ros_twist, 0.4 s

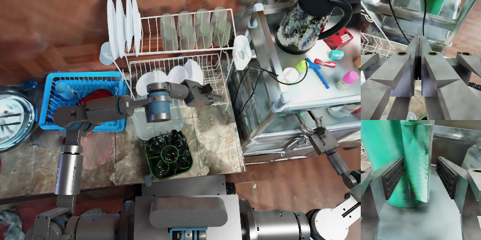R 488 -548 168, 94 31 -17, 33 -94 12, 45. L 464 -135 373, 25 -59 -76, -92 -39 0, 0. Camera 32 12 1321, 34 0 -94, -2 -100 -1

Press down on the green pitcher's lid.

right_twist: {linear: {x: -0.159, y: -0.060, z: 0.029}, angular: {x: 0.00, y: 0.01, z: 0.00}}
right_gripper: {position: 0.046}
left_twist: {linear: {x: 0.000, y: 0.000, z: 0.000}, angular: {x: 0.00, y: 0.00, z: 0.00}}
left_gripper: {position: 0.000}
